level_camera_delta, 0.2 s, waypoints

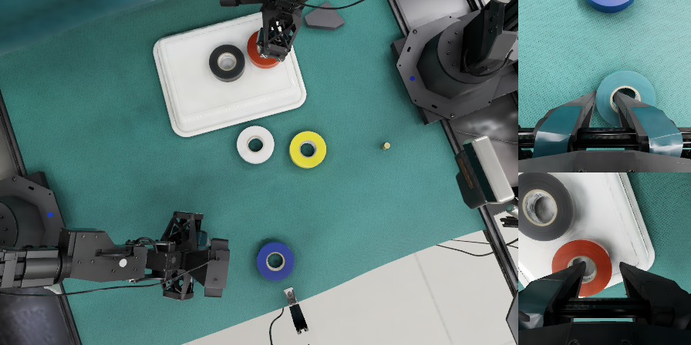R 15 657 335, -28 96 5, 16 0 99, 44. L -109 702 -92, 37 93 -4, -11 1 -99, 22. Camera 719, 0 100 9, 100 0 0

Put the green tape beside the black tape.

R501497500500500500501 L501497501500499500478
